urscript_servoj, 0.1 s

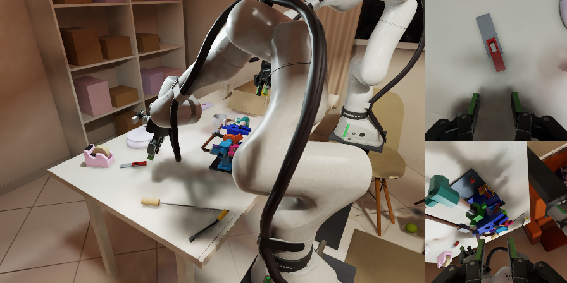R joints 21 -16 8 -147 56 132 105, 358 -154 258, -7 63 -78, -91 27 30, 30. L joints -62 37 40 -119 -19 162 -32, 625 281 70, 35 14 -93, 37 -93 0, 42. Camera -104 936 642, 49 -73 -48, -83 -55 -1
servoj([0.3667, -0.2791, 0.1481, -2.5610, 0.9777, 2.3099, 1.8265]) # right
rq_move(167) # right
servoj([-1.0753, 0.6520, 0.6981, -2.0723, -0.3381, 2.8302, -0.5637]) # left
rq_move(129) # left

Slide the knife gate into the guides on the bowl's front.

servoj([0.3671, -0.2782, 0.1467, -2.5610, 0.9777, 2.3099, 1.8265]) # right
rq_move(169) # right
servoj([-1.1395, 0.7764, 0.7764, -1.9693, -0.3624, 2.7738, -0.7608]) # left
rq_move(128) # left
